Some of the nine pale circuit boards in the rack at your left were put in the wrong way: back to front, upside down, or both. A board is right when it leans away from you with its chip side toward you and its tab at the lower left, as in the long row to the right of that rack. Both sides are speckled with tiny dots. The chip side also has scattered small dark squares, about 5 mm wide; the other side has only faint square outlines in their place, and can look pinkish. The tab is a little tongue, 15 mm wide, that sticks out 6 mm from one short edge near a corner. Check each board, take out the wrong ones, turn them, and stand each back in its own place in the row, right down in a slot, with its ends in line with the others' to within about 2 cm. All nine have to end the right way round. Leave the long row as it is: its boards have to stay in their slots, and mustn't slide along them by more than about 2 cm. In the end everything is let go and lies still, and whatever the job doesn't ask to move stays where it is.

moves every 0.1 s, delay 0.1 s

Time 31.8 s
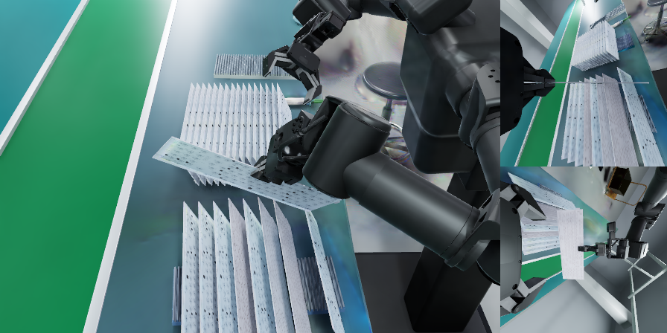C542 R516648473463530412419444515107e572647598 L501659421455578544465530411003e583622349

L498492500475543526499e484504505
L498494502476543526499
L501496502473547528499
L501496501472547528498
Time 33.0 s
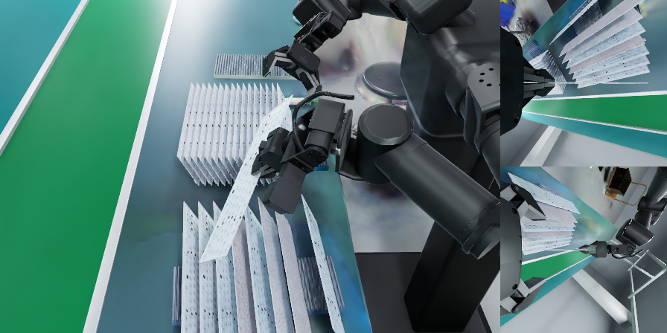C542 R516648473463530412419444515107e572647598 L503657425456578544418445515003e591623348

L505490518
L505491516
L505491515
L503492512
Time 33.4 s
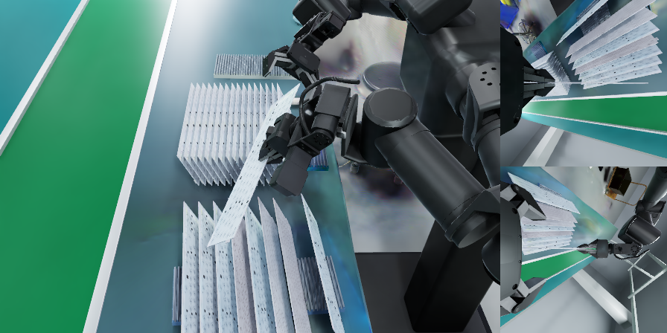C542 R516648473463530412419444515107e572647598 L506655432456578544418444515003e587623348

L502493510
L501494508
L500494506
L500494506
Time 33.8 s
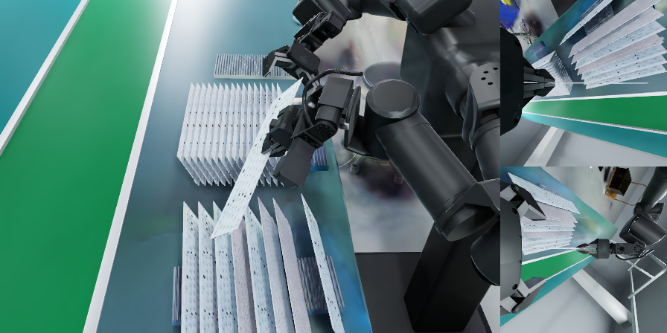C542 R516648473463530412419444515107e572647598 L507654435455578545418444515003e584623349

L501495505
L501495505
L500495505e492504502
L499495504e493504502
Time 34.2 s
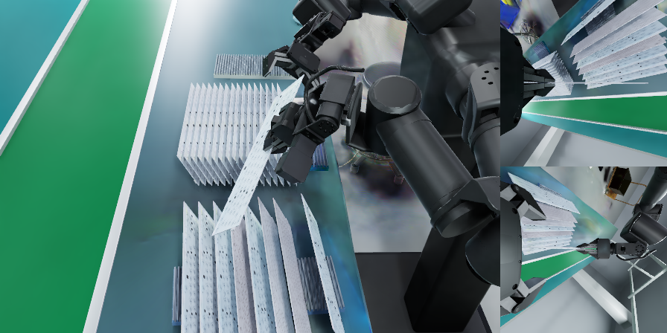C542 R516648473463530412419444515107e572647598 L507652436455578544419444515003e582623350

L500497503
L499498501
L499498501
L499497500
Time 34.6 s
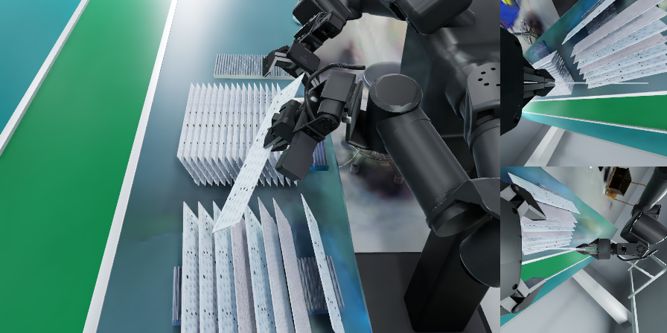C542 R516648473463530412419444515107e572647598 L508652437455577545419444516003e581624350

L499497500
L499498500
hold
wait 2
R500500500500500500460
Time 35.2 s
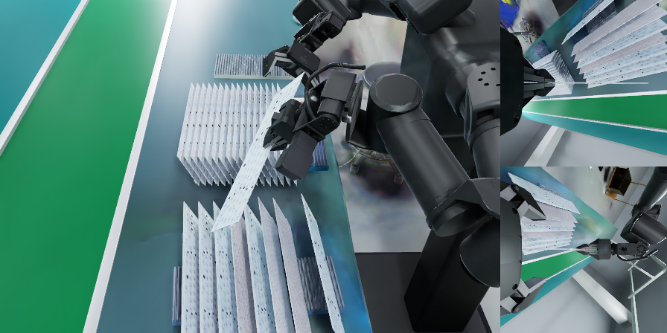C542 R516648473463530412419444515107e572647598 L507652437455577545419443515003e581624350

R500500500500500500460
R500500500500500500460
R500500500500500500460
R500500500500500500460
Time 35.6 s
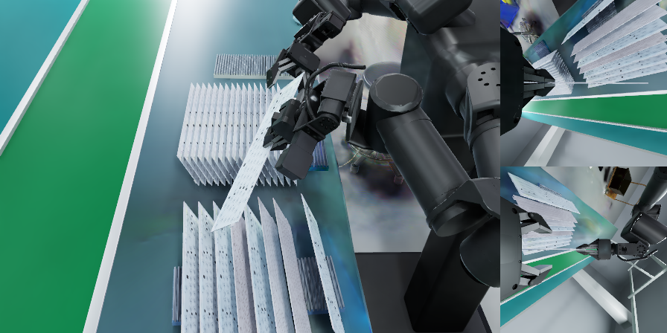C542 R516648473463530412419444515061e572647598 L507652437455577545419443515003e581624350

R500500500500500500460
R500500500500500500460
R500500500500500500473
R500500500500500500489
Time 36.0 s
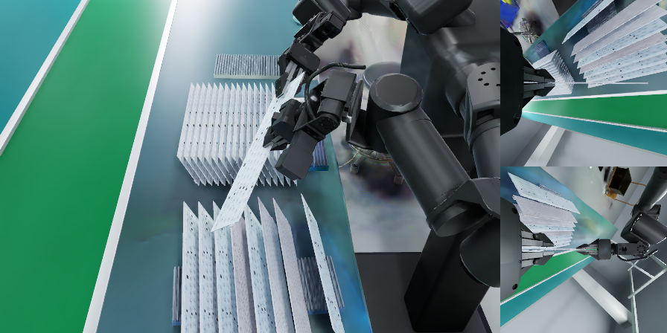C542 R516648473463529412419444515003e572647598 L507652437455577545419443515003e581624350

hold
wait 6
L500499500500500500514
L501498499500500500509
L503495497500500500515
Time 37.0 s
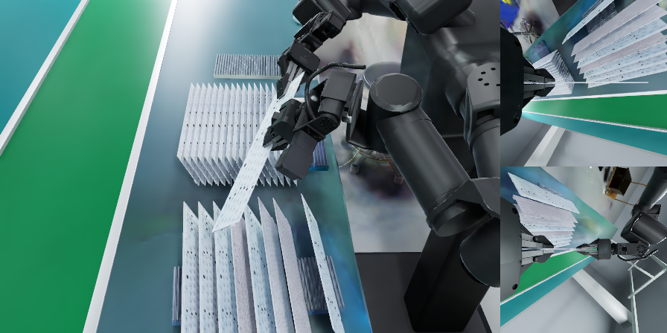C542 R516648473464530412419444515003e572647598 L507651437454577545419443515011e582624350

L505494496500500499509
L506493495500500499506
L506494496
L505495496500500499505
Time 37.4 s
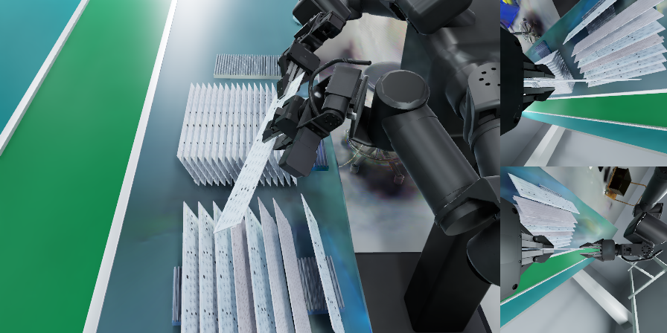C542 R516649473464530412418444515003e572647598 L509648435454577545419443515019e584623349

L505496497500500499505
L504496497
L504497498
L504498498
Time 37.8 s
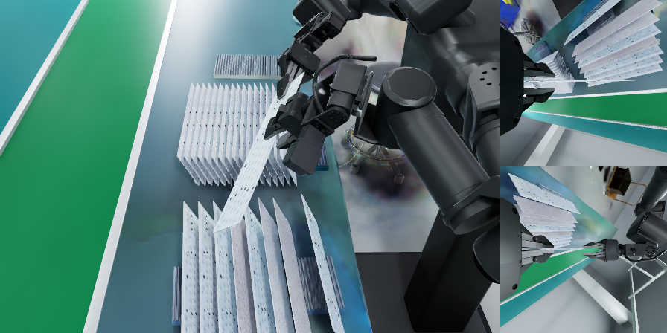C542 R516649473463530412419444515003e572647598 L510646434454577545419443515023e586622349

L505498498
L504498498
L504498498
L504499498
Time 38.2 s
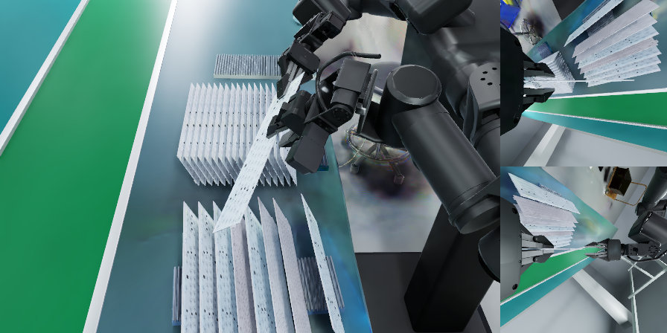C542 R516648473463530412419444515003e572647598 L511645433454577545419443515023e587621348

L503499498
L503499499
L503499499
L503499498
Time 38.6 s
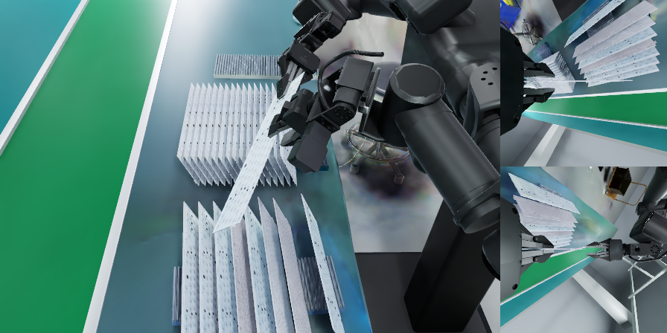C542 R516648473463530412419444515003e572647598 L511643432454577545419443515023e588621348

L504499498
L503498498
Re499495502 L503498498
Re499494502 L503499499
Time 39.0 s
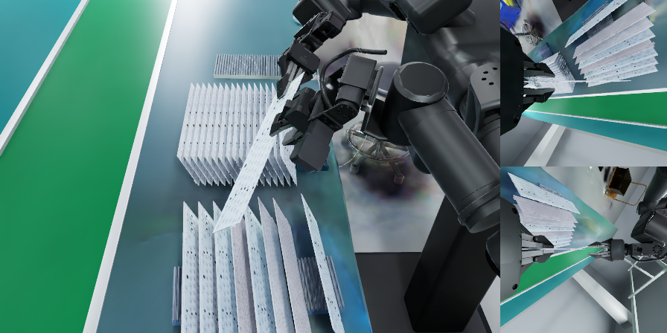C542 R516648473463529412419444515003e572646598 L512642432454577545419443515023e589620348

R500500500507495517498 L502500499
R500500500514489533498 L502502500
R503503499519485541498 L502502500
R501503500520484546498 L502502500
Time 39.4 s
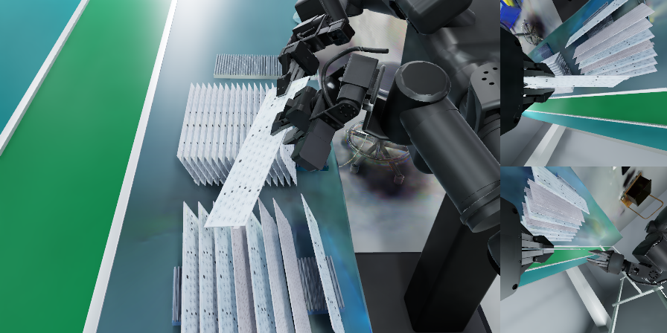C542 R516648473463529412448415494003e572644599 L513642431454577545419443515023e590620348

R500503501521484548498 L501502500
R500504501521484548498
R499502501521484548498
R499501501521484548498
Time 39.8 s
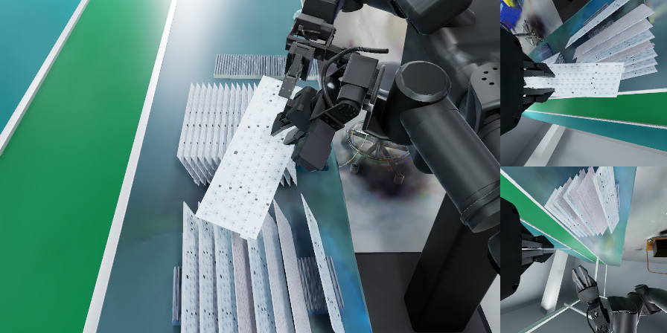C542 R517648472463529412522410461003e571640600 L513642431454577545419443515023e590620348

R498499501520484549498
R499499500520484549498
R500499500520484548498
R502498499521483548498
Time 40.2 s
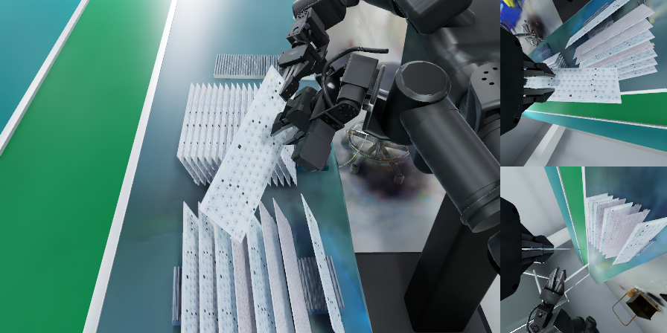C542 R516649473462529412576455453003e569637600 L513642431454577545419443515023e590620348

R503498499521483548498
R503498499521483548498
R504500499519484544498
R504501499517486539498
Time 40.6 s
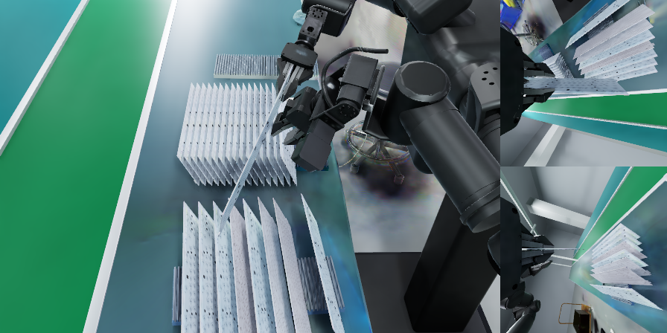C542 R515648473463528412589540475003e568634600 L513642431454577545419443515023e590620348

R505502499509492520498
R504502500503498504498
hold
hold
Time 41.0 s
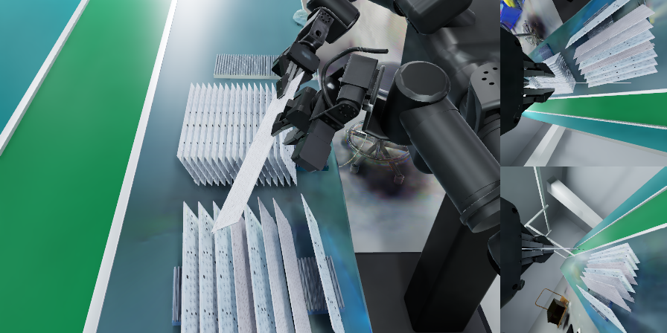C542 R516648473463529412581556485003e568634600 L513642431454577545419443515023e590620348

hold
hold
hold
hold
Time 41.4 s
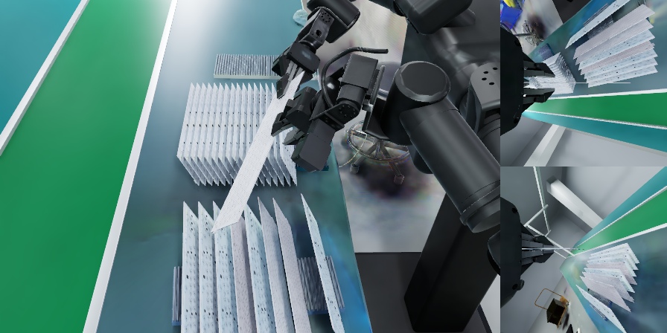C542 R516648473463529412581556485003e568633600 L513642431454577545419443515023e589620348

hold
L496508504
L492514508
L492516509
L495510506
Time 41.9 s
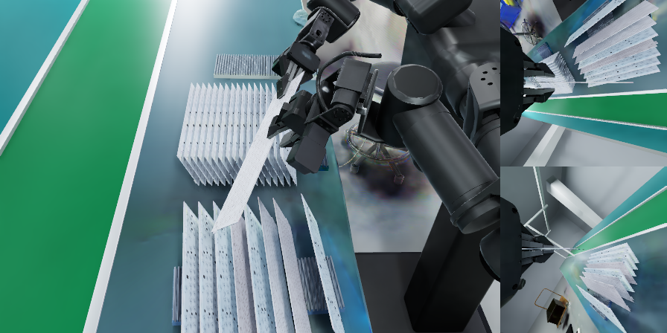C542 R516648473463529412581556485003e568633600 L510646434454577545419443515023e586622349

L496508505500500499493
L495507505500500500493
L495507505500500500495
L496506503
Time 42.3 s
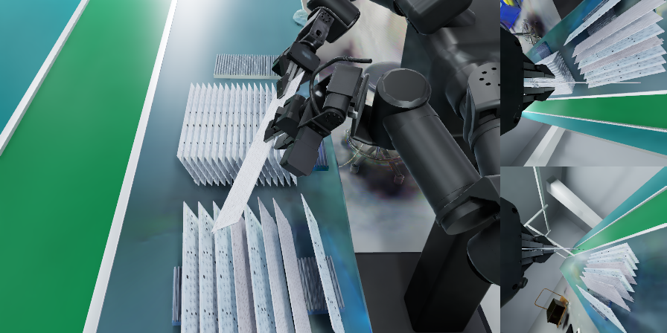C542 R516648473463529412581556485003e568633600 L509649436455577545419444515017e583623349

L497505502
L497504502
L497503502500500500492
L498503502500500500492
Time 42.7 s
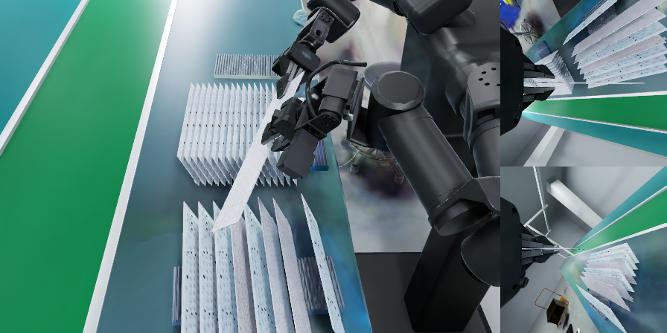C542 R516648473463529412581556485003e568633600 L508651437455578545418444515015e581624350

L498503502500500501495
L498502501
L499501501500501500491
L499500501500501500491
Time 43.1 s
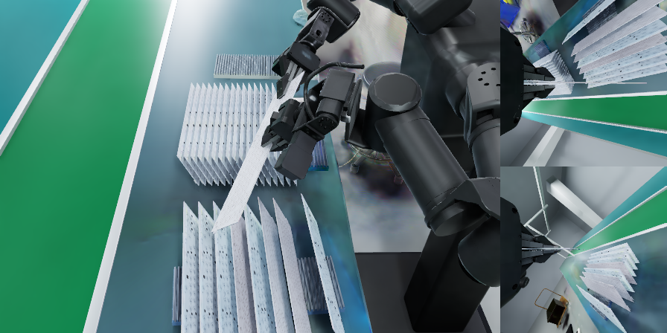C542 R516648473463529412581556485003e568633600 L507652437455577545418444515004e581624350

hold
hold
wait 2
R501500499500499500528
R501500499500499500528
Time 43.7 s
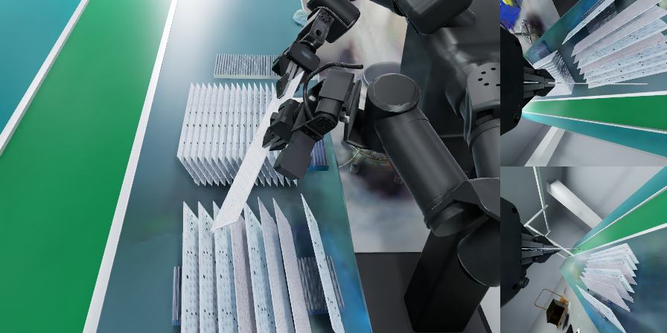C542 R516648473463529412581556485005e568633600 L507652437456577545418444516003e581624350

R499501500500500500522
R499501501500500500506
hold
hold
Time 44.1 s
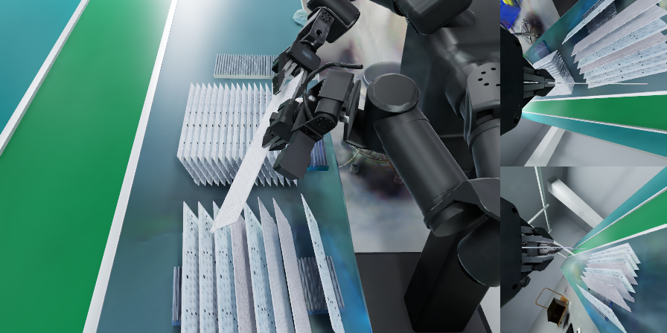C542 R517648472464529411581557486029e568633600 L507652437455577545418444515003e582624350

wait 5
L496504489
L491508477
L487513466
L488514465499498498498
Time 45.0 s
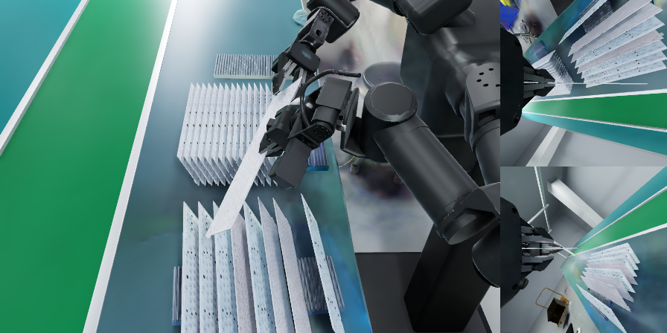C542 R516648473464529411581557485029e568633600 L504654430455577546419443517003e587624349

L489514466499497497498
L500519474496495492498
L511524480493492488499
L518524491492492486498
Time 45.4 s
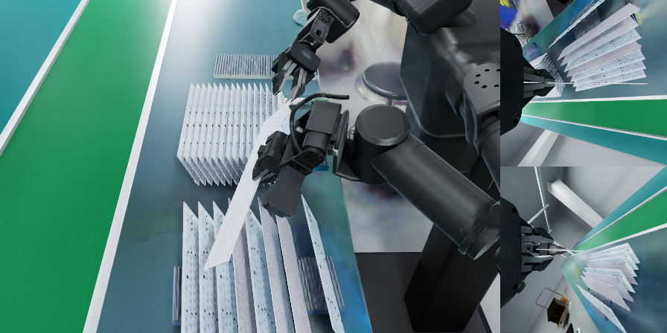C542 R516648473464529411581557485029e568633600 L503661419460584538413453513003e590624348

L521522497491493486499
L521520500491493486498
L521519500492493486498
L522520500492493486499
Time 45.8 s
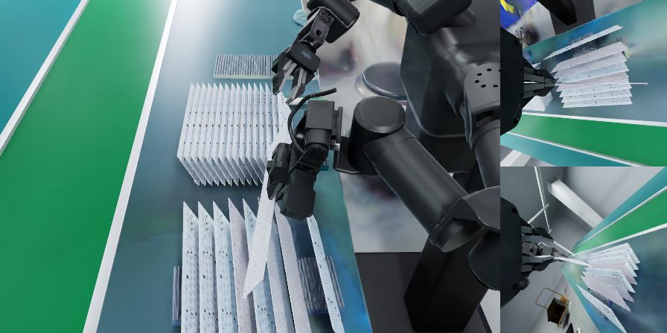C542 R516648473464529411581557485029e568633600 L512670417475594523404473507003e581627350

L522520499492493486498
L522521500492493486499
L522521499491493486498
L521523499491493485498e474490512
